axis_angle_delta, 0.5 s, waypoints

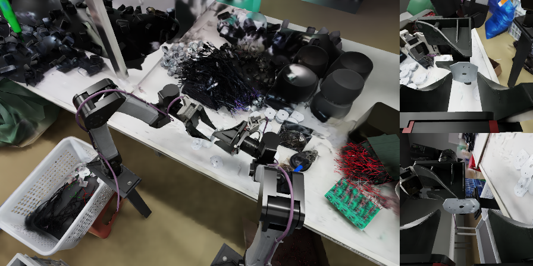R 301 18 167, 0 100 -2, 22 -2 -98, 87. L 298 45 177, 0 -100 0, -97 0 -24, 44. Camera -92 -187 908, 43 31 -85, 59 -81 0

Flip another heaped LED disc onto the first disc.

right position: 0.5 0.7 0.6; rotation: 0.35 -0.92 -0.17 1.4; gripper: 8.7
left position: 0.0 0.0 0.0; rotation: -0.01 1.00 -0.07 0.1; gripper: 3.3
